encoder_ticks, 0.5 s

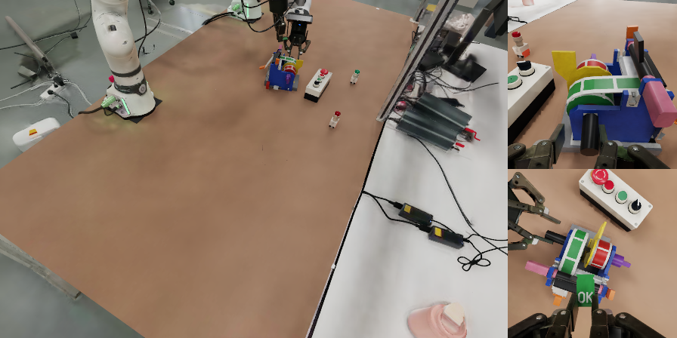R joints 53 14 -4 -108 -6 130 15, 435 -42 237, 18 3 -98, 63 -77 9, 19. L joints -82 32 44 -129 -128 132 138, 477 80 99, 26 -79 -55, -95 -31 0, 40. Camera 859 -1163 863, -24 55 -80, 88 47 6
2652,2208,2004,818,1977,3529,2215,19,1121,2415,2547,583,596,3546,3619,40

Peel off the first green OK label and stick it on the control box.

2564,2310,2032,986,2047,3430,1905,0,1107,2303,2585,495,665,3566,3638,40
